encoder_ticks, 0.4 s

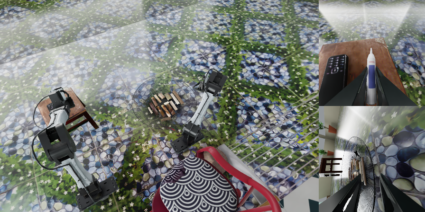R joints -61 153 108 -53 -54 -36, 336 -616 102, 67 46 -58, -17 -67 -72, 42. L joints -4 115 82 -5 -1 -1, 559 257 285, 78 -3 -62, -4 -100 0, 17. Camera -253 63 1205, 45 -27 -85, -51 -86 0
1354,3786,3274,1449,1431,1634,42,2004,3361,2978,1993,2036,2037,17

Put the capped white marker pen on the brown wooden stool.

1354,3786,3274,1449,1431,1634,41,2006,3368,2928,2050,2034,2038,10
